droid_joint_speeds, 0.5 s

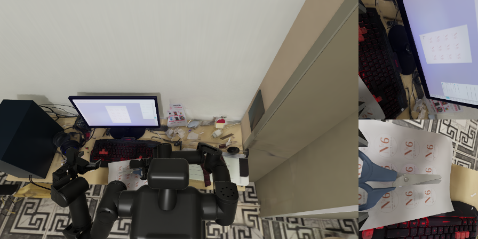R joints -56 -5 81 -113 -49 76 3, 240 203 83, 1 54 -84, 98 16 11, 86. L joints 28 22 67 -155 -1 74 -86, 255 435 279, 76 -29 -58, -37 -93 -2, 107. Camera -103 -48 1281, 52 2 -85, 4 -100 0

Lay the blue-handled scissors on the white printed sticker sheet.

[-0.03, 0.03, 0.10, 0.11, -0.01, -0.12, -0.02, 0.30, 0.00, 0.00, 0.00, 0.00, 0.00, 0.00, 0.00, 0.00]
